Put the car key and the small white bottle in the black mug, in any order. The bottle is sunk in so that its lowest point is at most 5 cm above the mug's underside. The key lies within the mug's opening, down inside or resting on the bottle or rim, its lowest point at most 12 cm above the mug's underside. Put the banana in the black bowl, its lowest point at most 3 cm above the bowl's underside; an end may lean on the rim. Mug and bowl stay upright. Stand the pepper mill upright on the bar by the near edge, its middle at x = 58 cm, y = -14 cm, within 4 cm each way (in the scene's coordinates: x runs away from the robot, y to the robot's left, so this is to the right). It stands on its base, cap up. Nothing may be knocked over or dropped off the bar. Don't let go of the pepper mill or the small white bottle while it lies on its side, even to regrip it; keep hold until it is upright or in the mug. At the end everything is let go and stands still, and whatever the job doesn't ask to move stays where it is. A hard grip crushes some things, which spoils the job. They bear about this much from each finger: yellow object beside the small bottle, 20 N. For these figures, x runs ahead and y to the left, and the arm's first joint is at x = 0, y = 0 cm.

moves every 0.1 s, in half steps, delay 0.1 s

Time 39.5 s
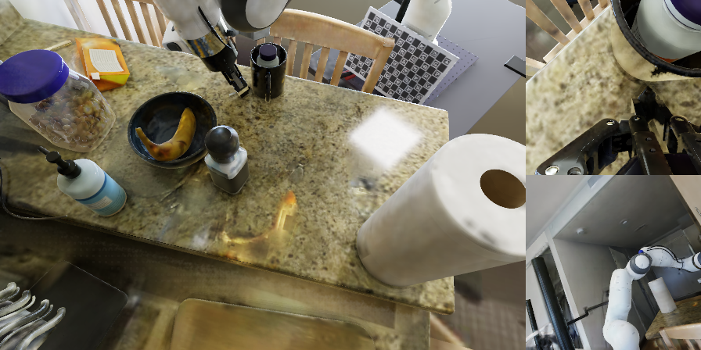C563 R487634374527595516549500413017e572538414

R479358487
R486346491
R512364505
R531388518
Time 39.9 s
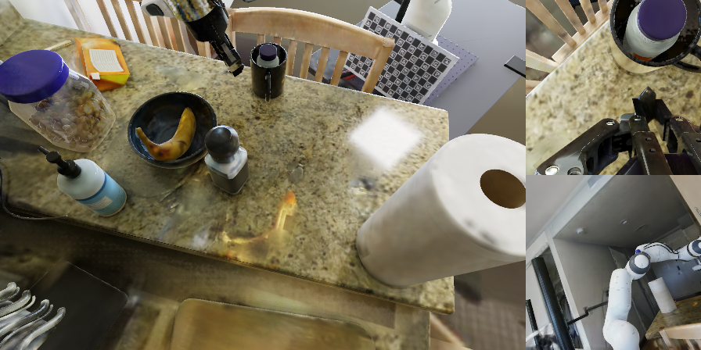C563 R486613372527595515550500413017e574537415

R554432529
R566466536
R572492540
R570504540506500498490
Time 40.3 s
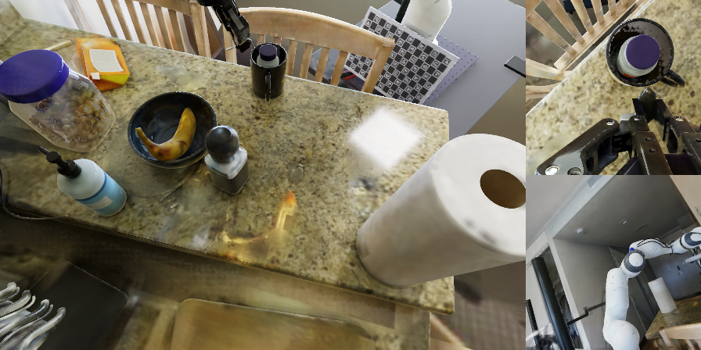C563 R493603375528595514550498413017e578532419

R550506531
R541508526
R533508524
R529508522
